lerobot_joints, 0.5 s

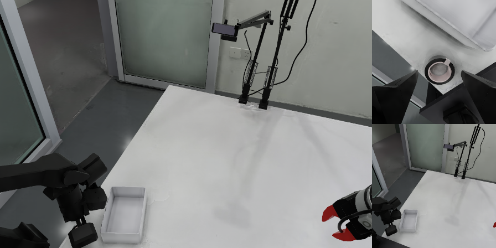R joints -16 64 30 -56 0 23, 134 -38 36, -1 1 -100, -63 -77 0, 73. Camera -195 -447 809, 72 25 -65, 35 -94 3
{"j1.pos": -16.5, "j2.pos": 64.5, "j3.pos": 30.2, "j4.pos": -56.4, "j5.pos": -0.4, "j6.pos": 22.9, "grip.pos": 85}

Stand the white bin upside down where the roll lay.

{"j1.pos": -14.1, "j2.pos": 74.9, "j3.pos": 45.2, "j4.pos": -66.8, "j5.pos": 1.0, "j6.pos": 10.0, "grip.pos": 46}
